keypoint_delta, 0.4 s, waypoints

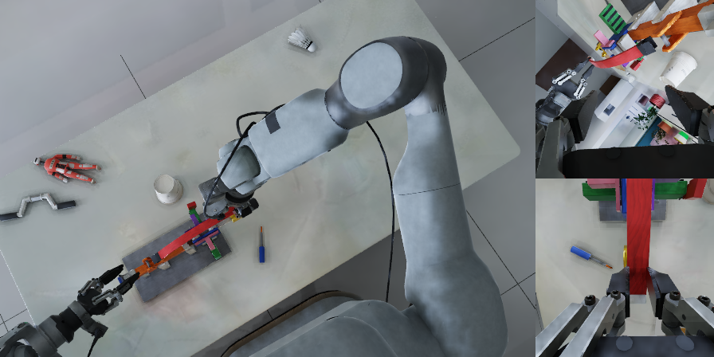R -78 1194 226, -10 99 -5, -50 0 86, 19. L -317 1169 78, 64 36 68, -68 68 28, 69. Camera 1365, 0 97 24, 100 0 0

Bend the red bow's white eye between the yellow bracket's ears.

R500500501491500517510500484 L469522518525499486517520460
